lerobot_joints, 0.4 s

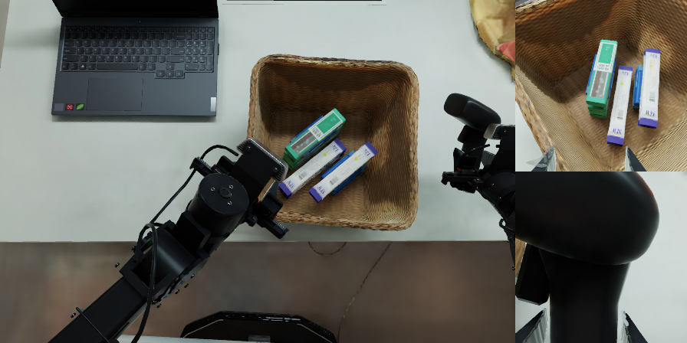R joints -14 92 65 -15 -17 -6, 448 -352 143, 73 13 -67, 6 -99 -13, 46. L joints -41 91 82 -29 -5 1, 369 23 234, 64 -45 -62, -59 -81 -3, 44. Camera 214 24 914, 23 1 -97, 6 -100 0
{"right_j1.pos": -14.4, "right_j2.pos": 92.2, "right_j3.pos": 64.5, "right_j4.pos": -14.7, "right_j5.pos": -17.4, "right_j6.pos": -5.6, "right_grip.pos": 53, "left_j1.pos": -41.3, "left_j2.pos": 91.1, "left_j3.pos": 81.9, "left_j4.pos": -29.5, "left_j5.pos": -4.6, "left_j6.pos": 0.5, "left_grip.pos": 50}

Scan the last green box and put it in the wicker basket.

{"right_j1.pos": -12.2, "right_j2.pos": 107.5, "right_j3.pos": 79.1, "right_j4.pos": -38.5, "right_j5.pos": -2.1, "right_j6.pos": 0.2, "right_grip.pos": 1, "left_j1.pos": -41.0, "left_j2.pos": 82.8, "left_j3.pos": 73.2, "left_j4.pos": -24.2, "left_j5.pos": -5.5, "left_j6.pos": -1.9, "left_grip.pos": 51}
